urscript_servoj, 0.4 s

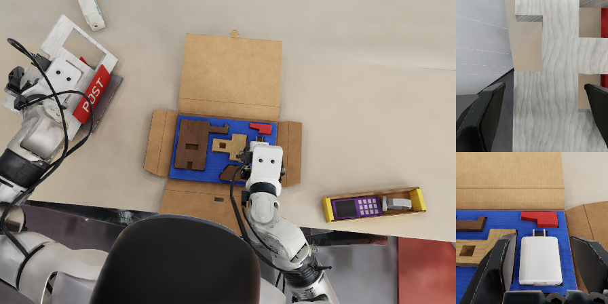R joints -11 -15 29 -38 40 50 -53, 292 -50 52, 87 11 -47, 13 -99 0, 48. L joints -32 77 -23 -8 -34 67 12, 325 413 111, 63 59 -50, -11 -57 -82, 67. Camera 83 -21 684, 29 6 -96, 19 -98 0
servoj([-0.1914, -0.2667, 0.5084, -0.6660, 0.7046, 0.8657, -0.9305]) # right
rq_move(104) # right
servoj([-0.5636, 1.3506, -0.3996, -0.1338, -0.5904, 1.1722, 0.2130]) # left
rq_move(45) # left

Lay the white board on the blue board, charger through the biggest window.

servoj([-0.3791, -0.3583, 0.0752, -0.6573, 1.2957, 1.2339, -0.8028]) # right
rq_move(88) # right
servoj([-0.5673, 1.3491, -0.4057, -0.1255, -0.5845, 1.1657, 0.2090]) # left
rq_move(213) # left
